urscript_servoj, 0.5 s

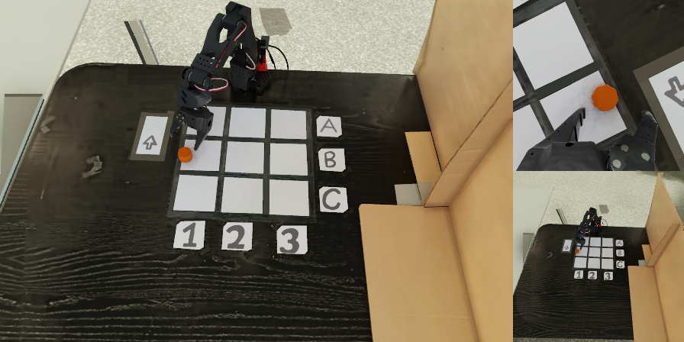R joints 23 5 16 47 -86, 232 -104 44, 35 -13 -93, -38 -93 -1, 54. Camera 690 70 703, -52 -3 -85, -10 99 3
servoj([0.4002, 0.0890, 0.2795, 0.8117, -1.5069])
rq_move(135)

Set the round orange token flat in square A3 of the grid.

servoj([0.4036, 0.2102, 0.2442, 0.7338, -1.5134])
